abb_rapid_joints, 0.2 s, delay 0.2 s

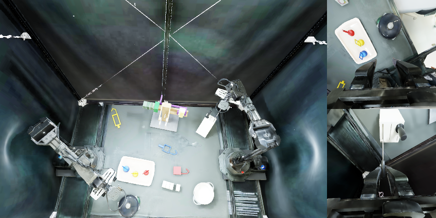R joints -78 2 6 2 87 -135, 340 -387 190, -9 -1 -100, 53 85 -5, 10. L joints -39 -26 42 2 62 -8, -148 274 146, -11 -18 -98, -85 53 0, 50. Camera -205 21 1227, 44 -2 -90, 1 -100 3
T_ROB_R: MoveAbsJ [-77.6,1.5,6.0,1.8,86.8,-134.5], vmax, fine, tool0;
T_ROB_R: g_MoveTo 10.0;
T_ROB_L: MoveAbsJ [-39.2,-26.2,41.8,2.0,62.3,-8.4], vmax, fine, tool0;
T_ROB_L: g_MoveTo 49.5;

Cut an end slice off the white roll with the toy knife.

T_ROB_R: MoveAbsJ [-77.1,1.0,7.0,1.8,86.4,-134.0], vmax, fine, tool0;
T_ROB_R: g_MoveTo 0.0;
T_ROB_L: g_MoveTo 49.8;
